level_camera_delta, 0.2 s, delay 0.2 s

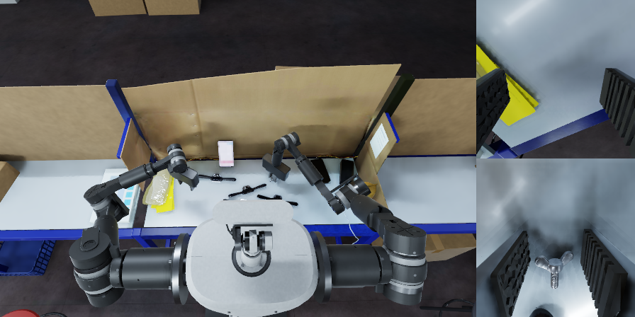R 169 1267 734, 0 100 0, 74 0 -67, 34. L -259 1142 625, 0 100 0, 87 0 -49, 60. Camera 1281, -1 83 56, 100 2 0

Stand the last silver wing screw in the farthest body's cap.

R500500500500500500491 L500500500500500500499
